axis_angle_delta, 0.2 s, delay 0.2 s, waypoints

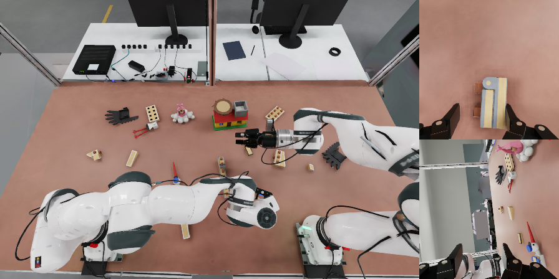R 387 -121 276, 10 98 -16, -11 -15 -98, 57. L 121 -213 28, 25 -7 -97, -36 -93 -2, 63. Camera 1 -1 1046, 44 1 -90, 1 -100 -1

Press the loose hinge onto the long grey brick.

right position: 0.0 0.0 0.0; rotation: -0.83 -0.48 -0.30 0.2; gripper: 5.8
left position: 0.2 -1.4 -0.9; rotation: -0.99 0.08 0.09 1.6; gripper: 6.3
